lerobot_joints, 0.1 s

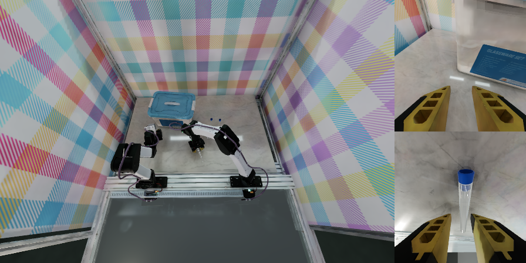R joints 51 130 100 -73 -6 30, 221 3 24, -23 -10 -97, 35 -94 2, 34. L joints -2 87 16 46 -7 -10, 359 314 75, 90 9 -43, 15 -98 11, 34. Camera -173 -3 963, 51 1 -86, -1 -100 -2
{"right_j1.pos": 51.4, "right_j2.pos": 130.2, "right_j3.pos": 100.4, "right_j4.pos": -72.9, "right_j5.pos": -6.4, "right_j6.pos": 30.1, "right_grip.pos": 36, "left_j1.pos": -2.4, "left_j2.pos": 86.5, "left_j3.pos": 15.6, "left_j4.pos": 45.9, "left_j5.pos": -7.2, "left_j6.pos": -10.5, "left_grip.pos": 37}

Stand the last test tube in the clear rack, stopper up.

{"right_j1.pos": 50.6, "right_j2.pos": 131.4, "right_j3.pos": 98.8, "right_j4.pos": -70.7, "right_j5.pos": -6.9, "right_j6.pos": 28.7, "right_grip.pos": 37, "left_j1.pos": -2.4, "left_j2.pos": 86.5, "left_j3.pos": 15.6, "left_j4.pos": 45.9, "left_j5.pos": -7.2, "left_j6.pos": -10.5, "left_grip.pos": 36}
